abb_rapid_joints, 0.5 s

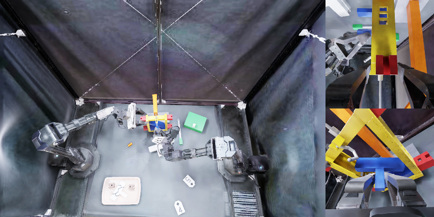R joints 0 25 18 90 -63 -6, 187 10 112, 89 34 -32, 6 -76 -65, 18. L joints 43 -6 30 127 -36 73, 217 76 198, 7 -77 -64, 100 9 0, 42. Camera -241 -32 1236, 45 1 -89, 2 -100 0
T_ROB_R: MoveAbsJ [-0.3,25.0,17.9,89.9,-62.7,-6.0], vmax, fine, tool0;
T_ROB_R: g_MoveTo 17.8;
T_ROB_L: MoveAbsJ [42.8,-6.1,29.9,127.0,-36.0,73.3], vmax, fine, tool0;
T_ROB_L: g_MoveTo 41.6;

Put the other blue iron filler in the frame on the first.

T_ROB_R: MoveAbsJ [0.4,25.7,15.8,93.7,-63.7,-14.3], vmax, fine, tool0;
T_ROB_R: g_MoveTo 0.0;
T_ROB_L: g_MoveTo 0.5;
